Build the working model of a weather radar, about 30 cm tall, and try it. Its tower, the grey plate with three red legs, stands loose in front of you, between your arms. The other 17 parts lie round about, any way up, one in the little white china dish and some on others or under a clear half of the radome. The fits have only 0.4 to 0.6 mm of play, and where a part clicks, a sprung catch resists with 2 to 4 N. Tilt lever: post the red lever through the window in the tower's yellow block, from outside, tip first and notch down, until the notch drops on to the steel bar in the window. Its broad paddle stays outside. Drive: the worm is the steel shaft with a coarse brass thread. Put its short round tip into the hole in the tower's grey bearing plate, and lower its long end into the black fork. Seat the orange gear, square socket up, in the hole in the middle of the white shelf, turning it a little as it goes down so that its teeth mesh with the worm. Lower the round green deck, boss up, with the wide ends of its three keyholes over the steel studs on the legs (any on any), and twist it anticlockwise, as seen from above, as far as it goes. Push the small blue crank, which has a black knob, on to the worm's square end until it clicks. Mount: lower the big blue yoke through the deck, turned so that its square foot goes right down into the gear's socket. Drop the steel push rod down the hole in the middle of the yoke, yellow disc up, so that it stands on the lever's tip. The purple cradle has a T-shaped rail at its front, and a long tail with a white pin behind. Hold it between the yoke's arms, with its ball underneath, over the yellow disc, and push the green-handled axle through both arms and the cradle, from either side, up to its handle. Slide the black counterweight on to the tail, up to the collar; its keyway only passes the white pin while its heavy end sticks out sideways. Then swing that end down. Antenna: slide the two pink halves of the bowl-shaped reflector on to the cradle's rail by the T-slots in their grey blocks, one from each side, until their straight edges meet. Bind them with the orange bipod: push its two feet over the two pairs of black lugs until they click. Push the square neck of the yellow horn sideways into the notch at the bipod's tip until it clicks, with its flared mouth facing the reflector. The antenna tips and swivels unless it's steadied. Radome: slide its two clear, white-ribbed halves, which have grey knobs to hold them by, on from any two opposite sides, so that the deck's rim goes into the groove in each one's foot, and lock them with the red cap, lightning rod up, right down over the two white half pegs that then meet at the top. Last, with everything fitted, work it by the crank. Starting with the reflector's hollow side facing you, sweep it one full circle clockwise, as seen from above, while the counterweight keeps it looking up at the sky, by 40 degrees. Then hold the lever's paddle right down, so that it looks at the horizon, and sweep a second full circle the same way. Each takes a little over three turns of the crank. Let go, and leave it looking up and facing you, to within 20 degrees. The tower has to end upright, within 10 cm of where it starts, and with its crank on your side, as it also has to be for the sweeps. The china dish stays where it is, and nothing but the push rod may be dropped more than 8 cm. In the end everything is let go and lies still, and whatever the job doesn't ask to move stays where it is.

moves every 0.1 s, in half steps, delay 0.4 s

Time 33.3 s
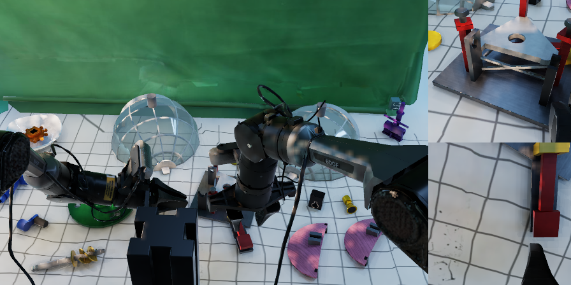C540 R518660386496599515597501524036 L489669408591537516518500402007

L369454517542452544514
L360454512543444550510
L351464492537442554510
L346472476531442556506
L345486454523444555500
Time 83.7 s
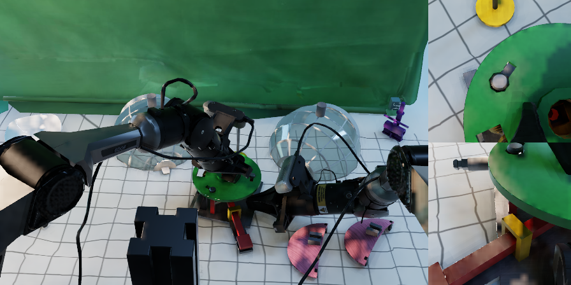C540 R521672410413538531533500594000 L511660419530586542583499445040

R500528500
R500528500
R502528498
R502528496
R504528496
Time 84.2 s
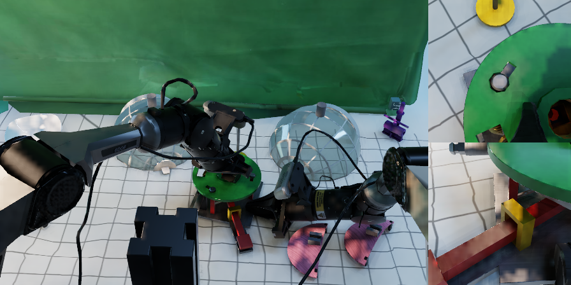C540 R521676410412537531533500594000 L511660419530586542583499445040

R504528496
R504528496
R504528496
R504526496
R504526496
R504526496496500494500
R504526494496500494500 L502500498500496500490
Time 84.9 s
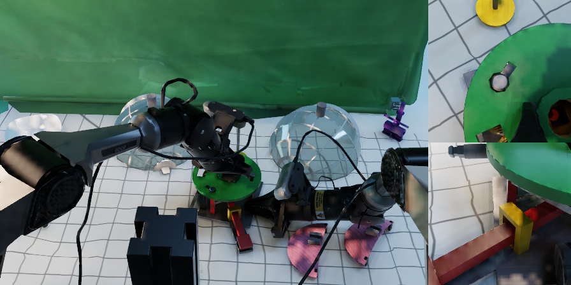C540 R520676411412535531533499595000 L511660419530586542583499445040

R506526494496500494500 L504500496500490500490
R506526494496500494500 L504500496498484500490
R506524496496500494500 L502500498498478500490
R504524496496500494500 L502498496498476498490
R504524494496500494500 L502498496498474498490
R504522494 L502498496498472498490
R504522494 L502498496498470496490
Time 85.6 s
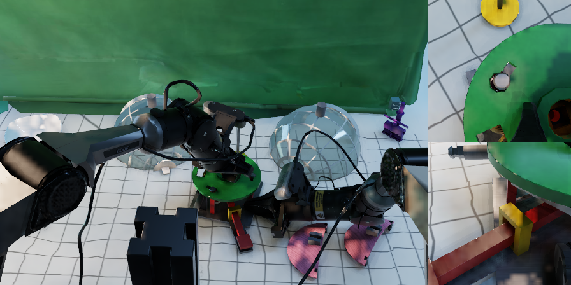C540 R520676411411534531533499595000 L511661420526586544587499450040

R504520492 L502498498498472496490
R504520492 L504498498500474496490
R502520492496500496500 L506498498500480494490
R502520492496500496500 L506498498500486494490
R501520490496500496500 L506498498500490494490
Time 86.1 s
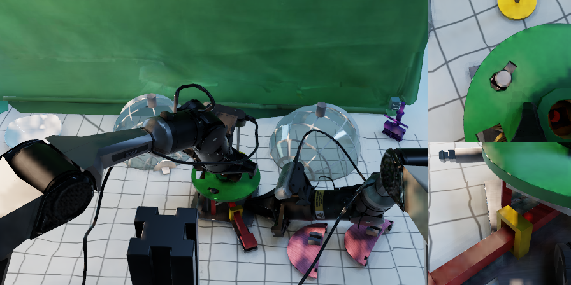C540 R520676411411534531533499594000 L510661419518586547593501463040

R501520490496498496500 L506498498500492494504
R501520490496498496500 L506498498500492494500
R501520490494500496500 L506498498500494494490
R501520490494500496500 L506498498500494494490
R501520490494498496500 L506498498500496496504
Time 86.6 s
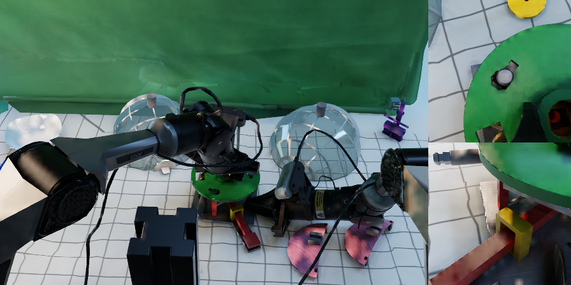C540 R520676412411534532533498594000 L510661419515586548595501468040

R501520490496498494500 L506498500
R501520488494498496500 L504498500500498496490
R499520488494498496500 L504498500
R499520488494498494500 L504498500500500498504
R501520488494498494500 L504498500
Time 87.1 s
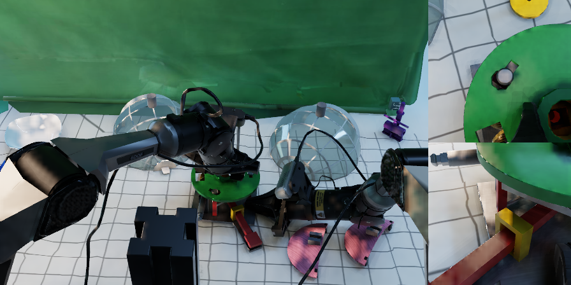C540 R520676412411534532533498594000 L510661419514586549596500471040

R501520488494498496500 L502498500500500498490
R501520488494498496500
R499520488494498496500 L502498500500500498504
R499520488494498496500
R501520488494498494500 L502498500500500498490
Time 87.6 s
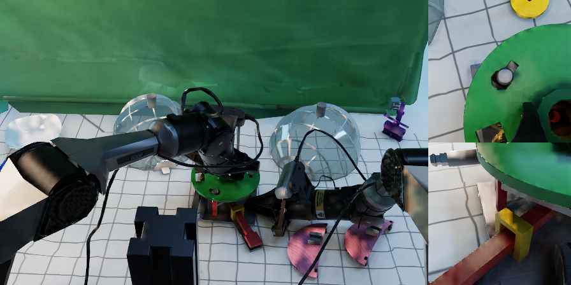C540 R520676412411534532533498594000 L510661419514586549596500471040

R501520488494498494500
R501520488494498496500 L502498500500494498504
R499520488494498496500 L500498500500486500500
R499520488494498494500 L498500500500480498490
R499520488494498494500 L498500500502478500490
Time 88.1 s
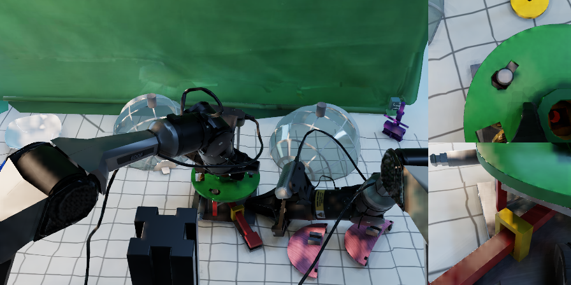C540 R520676412411534532533498594000 L510661419514586549596500471040

R499520486494498496500 L498500500502476500490
R497520484494498496500 L496500500502476500504
R497520484494498496500 L496500500502476502500
R495520482494498496500 L494500500502478502490
R495520482494498496500 L496500500500486502490
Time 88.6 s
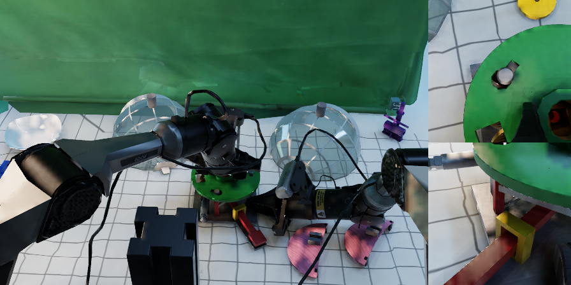C540 R521676412412534532534498594000 L510661419510586551598499481040

R497520482494498496500 L496500500500494504490
R497520484494498496500 L496500500500498504504
R495520484494496496500 L496500500
R495520482494496496500 L496500500500500504490
R497520482494498496500 L496500500
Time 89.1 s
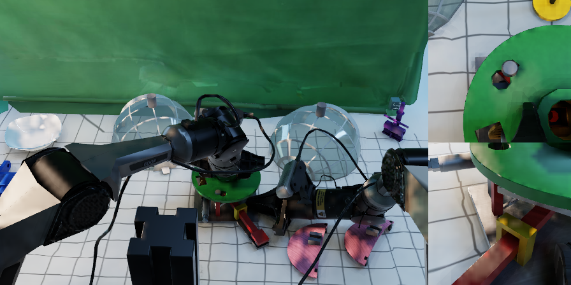C540 R521676413412534533534498594000 L510661419504585552600499494040

R497520482494498496500 L496500500500500504504
R495520482494498496500 L496500500
R495520484494498496500 L496500500500502504490
R495520484494496496500
R497520482494498496500 L496500500500502504504
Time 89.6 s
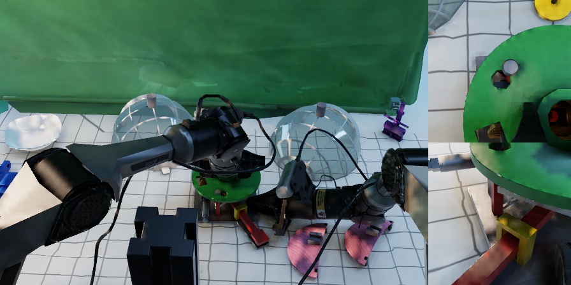C540 R521676413412534533534498594000 L510661419504585552600499495040

R497520482494498496500
R495520482494496496500 L496500500500502504490
R495520484494498496500 L496500500500496502490
R497520482494498496500 L496500500500490502504
R497520482494498496500 L496500500500484500500
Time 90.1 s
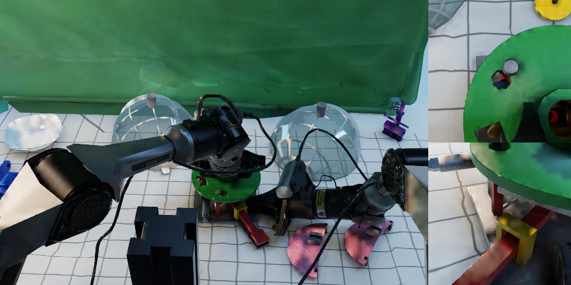C540 R521676413412534533534498594000 L510661419503585552600499496040

R495520482494496496500 L496500500500482500490
R495520484494496496500 L496500500500482500490
R495520482494498496500 L496500500500478498504
R495520482494498494500 L496500500500482498500
R495522482494496494500 L496500502500488498490
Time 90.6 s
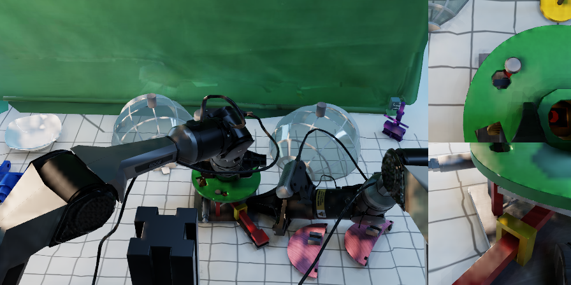C540 R521676413412533533534498594000 L510661419500585552600500501040

R495520482494496494500 L496500502500492498490
R495518484494496496500 L496500502500494498490
R495520482494496496500 L498500502500494496504
R495520482494496496500 L498500502500494496500
R495520482494496496500 L498500502500494498490
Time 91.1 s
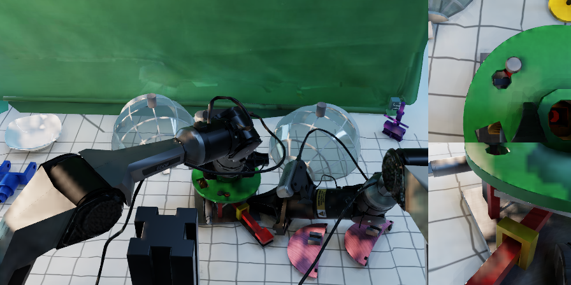C540 R521676413412533533534498594000 L510661419496585552600500508040

R493520482494496496500
R493520482494496494500 L500500502500496498504
R493520482494496494500
R493520482494496496500 L500500502500498498490
R503500480494496496500 L500500502502500498514
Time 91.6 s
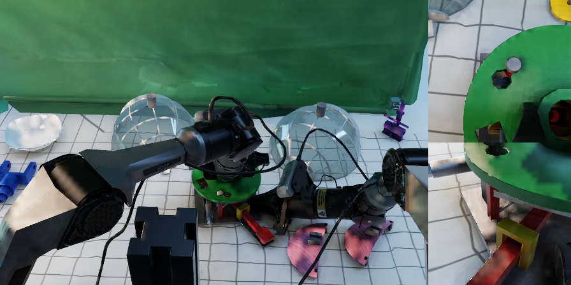C540 R521676413412533533534498594000 L510661419495586552600500509040

R511480477494498494500 L500500502502500498512
R517460477494498494500 L500494498500502500507
R521442483 L495490490498508506500
R516446491 L497474478498508506500
R512448503504502506500 L496460468498508506500
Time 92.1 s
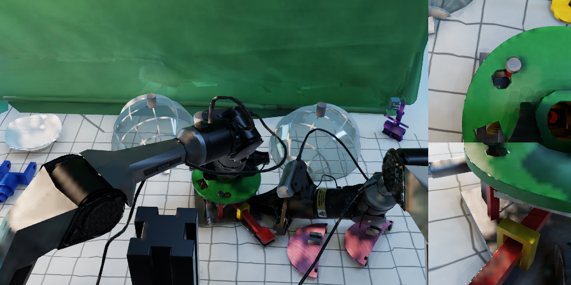C540 R522676412412534532534498594000 L510660419496585552599497513047

R506454508506502508500 L496448458498510504500
R504458508506502508500 L497446450498512504500
R502458508506502508500 L498458454498512504500
R502458508506502508500 L498470460498512504500
R502464508506500508500 L496488470496510506500
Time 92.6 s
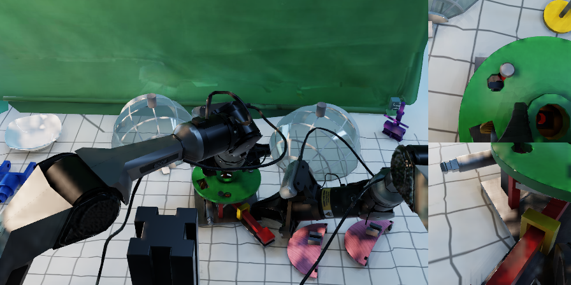C540 R523675408413541528532502595000 L511654418498584554599493514051

R500474504504500506500 L497500476496508506500
R498484502 L497504482496508506500
R498492502 L497506482494508508500
R498496502 L499504484496508506500
L499502486496508506500
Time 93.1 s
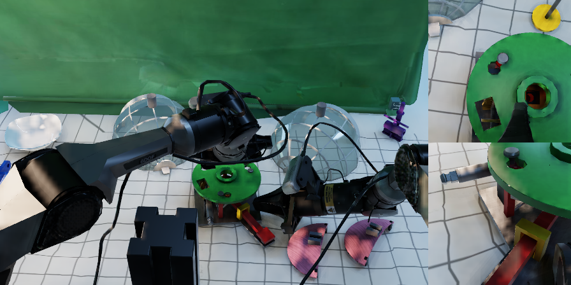C540 R524671408413539530532500595000 L511647414501583555599491512051

L497502488496508506500
L498502492498506504500
L498502494
L498502496
hold
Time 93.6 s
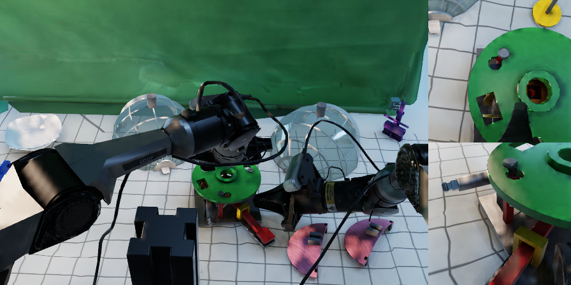C540 R524670409412538530532499595000 L511647412501584554599493510051

hold
hold
hold
L484500509498500504500
L469502518496502506500
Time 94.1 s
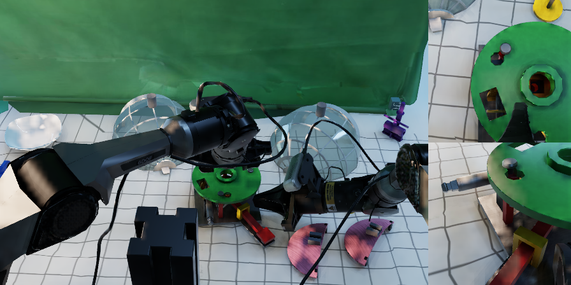C540 R524670409412538530532499595000 L510648411501584554599494508051

L433504528493506512500
L402504535487506519500
L370506539483512523500
L350508536479516525500
L339510525477520523500
L337510517475520521500
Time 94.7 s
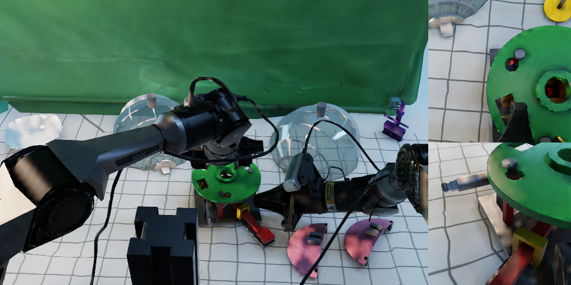C540 R524670409412538530532499595000 L502648415498586551600500505051

L338514503473522517500
L341518495473524516500
L343528481469524514500
L346536470467526512500
L351542456466526506500
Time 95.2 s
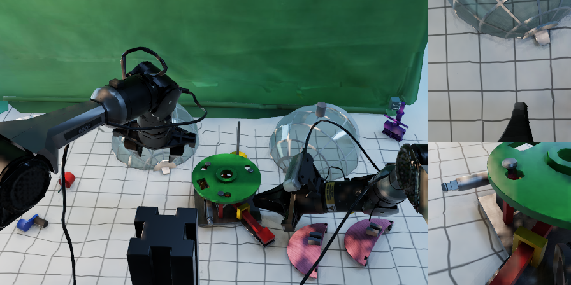C540 R524670409412538530532499595000 L470649420489592537598515491051

L355546446466526502500
L373540441470524498500
L391536442474524493500
L423526454482518493500
L448518465486514493500
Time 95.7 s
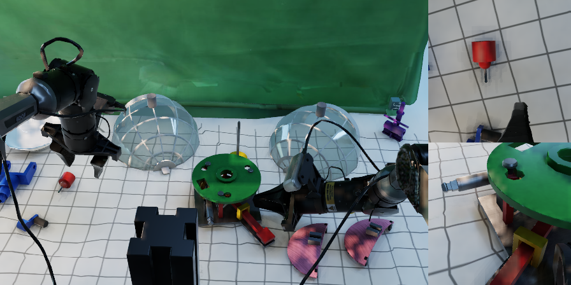C540 R524670409412538530532499595000 L437656413488598517594517470051

L473510479492506494500
L489504491
L498502496
L500502496
hold
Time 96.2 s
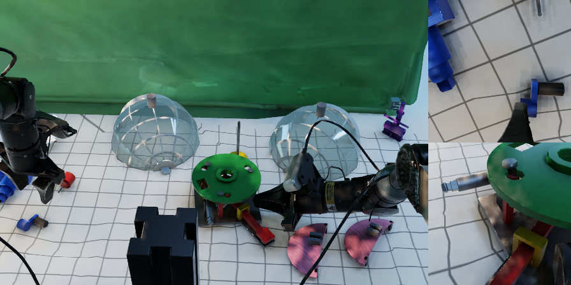C540 R524670409412538530532499595000 L420661404493600506590509457051

hold
L498502498
hold
hold
hold
hold
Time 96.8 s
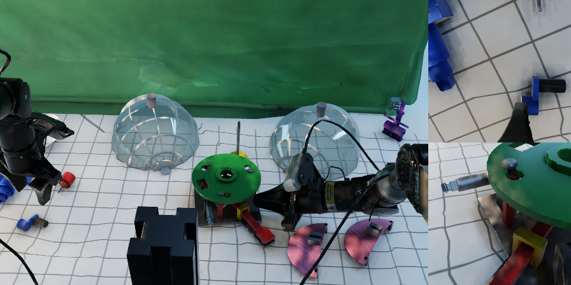C540 R524670409412538530532499595000 L420661404494600506590508457051

L500508498498500500500
L500516498494500500500
L500530496488498501500
L498544492484498501500
L498554492482498501500
L498558494480498501500
L498556496484498501500
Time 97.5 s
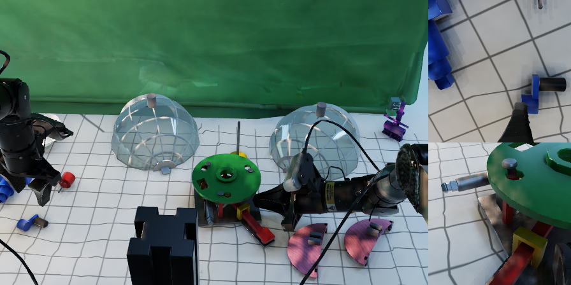C540 R524670409412538530532499595000 L420662403494600503590507457051

L496552496488496501500
L496540498494498500500
L496534500
L496526502
L498522502
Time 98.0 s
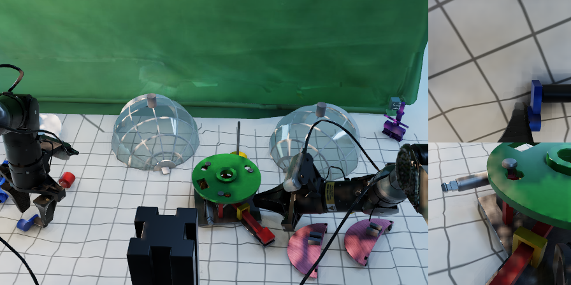C540 R524670409412538530532499595000 L420673401494599490590501456051

L498514502
L498510502
L498508502
L498508502
L498508502
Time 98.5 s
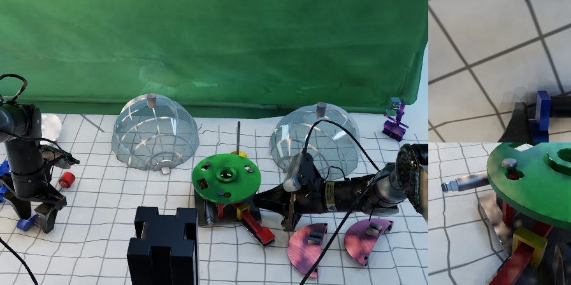C540 R524670409412538530532499595000 L419677400494599488590500457051

L498506502
L500504500
hold
hold
L500500500500498500473
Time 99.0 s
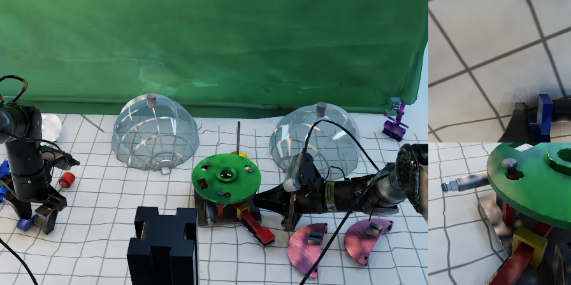C540 R524670409412538530532499595000 L419678400494599488590500457051

L500500500500498500473
L500500500500500500485
L500500500500500500493
L500500500500500500493
L500500500500500500493
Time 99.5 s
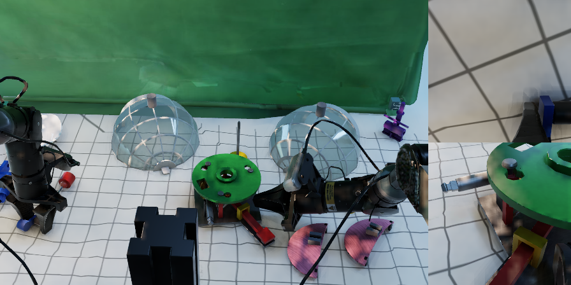C540 R524670409412538530532499595000 L419678400494599488591500458031

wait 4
R514496499 L500492502
R526492499500504498500 L500484502
R552480497502506496500 L510468501504504498490
R572470492504508494500 L520450505508506496490
R571462484513506487500 L550436501511516487490
R561456477523502483500 L578430500513526477490
R521446477541492476500 L620440493514540467490
R491442480553484471500 L646450488514548459490
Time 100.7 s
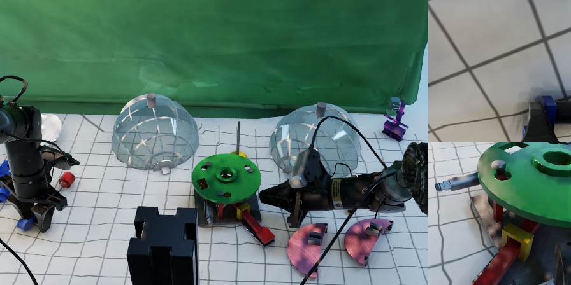C540 R530666410414539534535496593000 L419676400495599489591500458031

R463442486560480469500 L663464479516554455490
R445444489564480468500 L669472477517556453490
R428460496557484473500 L671474471523554453490
R418476502547488477500 L671472469525552453490
R414508507529492484500 L668468461529550452490
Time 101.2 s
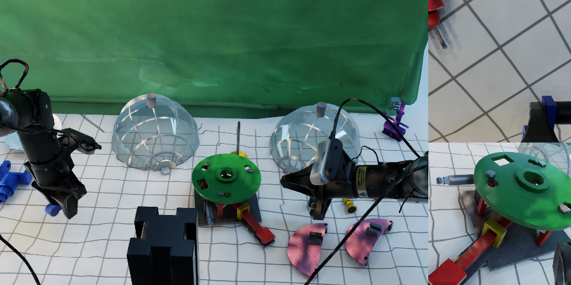C540 R534653408418539541528465589000 L442666399514599497576487437031

R414530509516498491500 L666464455531548452490
R432546510506500494500 L659460447533544452490
R451554511 L655456441535542452490
R474546507 L641466438538538456490
R492536506 L629476439538532460490
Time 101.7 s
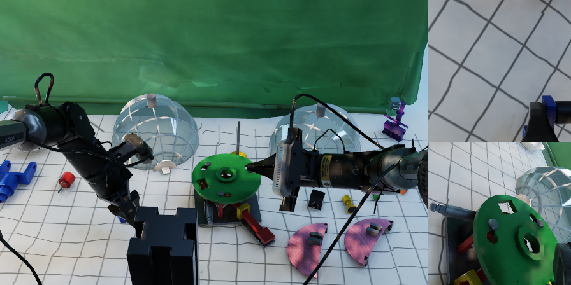C540 R516648407418536544512435575000 L476663391545589500543479412031

R500524506 L594496461532524470490
R502516504 L567510482527516479490
R504514502 L538516508519510487490
R504512502 L519520525514504493490
R504512502 L511514525508502496490
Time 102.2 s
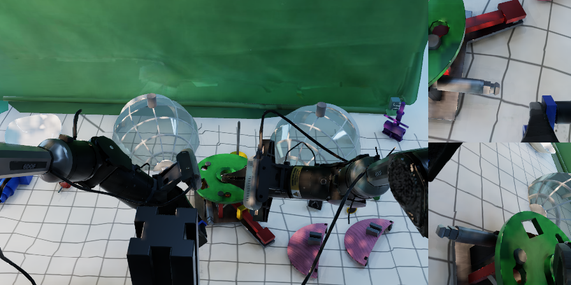C540 R509654408418536544511434575000 L503660379569573505515492401031

R502512500 L507506524
R502510500 L507494518
R502508500 L507490512
R502504500 L508488508
L508488506
